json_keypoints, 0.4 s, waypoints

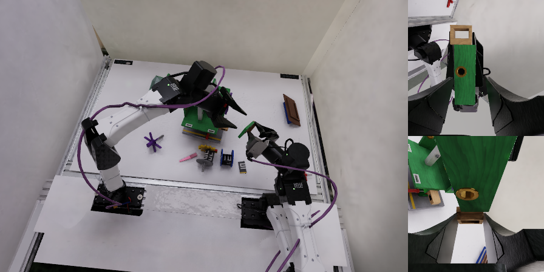R 230 -194 272, 72 69 -4, 48 -45 75, 38. L 227 -132 332, 7 -83 -55, 50 -45 74, 53. Camera -161 -50 922, 47 3 -88, 10 -99 2
{"right": {"points": [144.2, -277.7, 276.9, 216.6, -181.4, 250.1, 244.2, -207.4, 293.7]}, "left": {"points": [218.2, -32.3, 398.5, 245.3, -148.5, 359.6, 208.7, -115.7, 305.2]}}

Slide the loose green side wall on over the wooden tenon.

{"right": {"points": [178.1, -277.3, 250.4, 242.3, -178.3, 226.0, 256.3, -186.5, 237.8]}, "left": {"points": [210.7, -12.6, 357.9, 230.2, -132.5, 324.1, 209.9, -92.9, 260.7]}}
